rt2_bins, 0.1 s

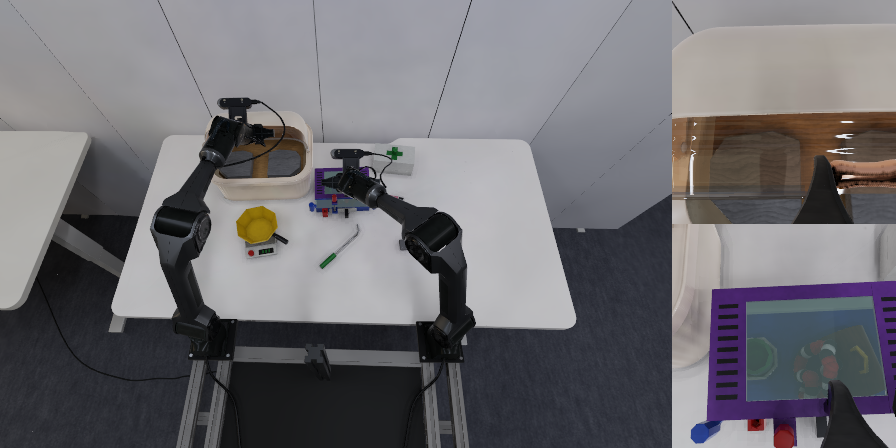R 435 -64 164, 56 1 -83, 1 -100 -1, 31. L 534 229 262, 62 2 -78, 4 -100 0, 45. Camera -175 -42 1079, 45 2 -89, 1 -100 -2

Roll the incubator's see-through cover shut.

0 140 113 125 128 126 124 174 122 128 125 128 127 128 151
